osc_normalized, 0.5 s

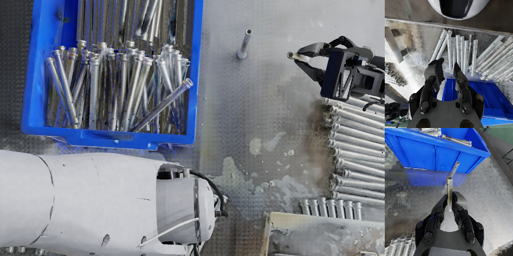R 515 -157 100, 25 89 -38, 94 -14 30, 10. L 232 12 73, -8 -6 -100, -15 99 -4, 21. Camera 248 -5 968, 16 1 -99, 9 -100 0

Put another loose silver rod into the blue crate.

[0.072, -0.001, -0.039, 0.247, 0.112, -0.218, 1.00, -0.008, -0.023, -0.080, 0.014, 0.043, 0.022, 0.67]
